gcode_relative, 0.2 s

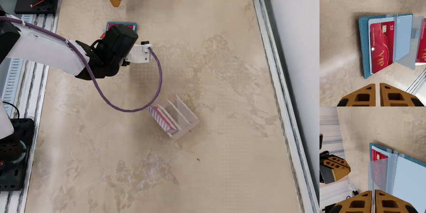R 288 28 77, 11 85 -51, -7 -50 -86, 0. L 258 188 70, -5 -65 -76, -12 -75 65, 0. Camera 382 -537 753, 2 44 -90, 100 -3 1

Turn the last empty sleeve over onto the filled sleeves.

T1 G91 G1 X1.8 Y11.8 Z-4.0 A0.0 B0.1 C0.1 S0.0
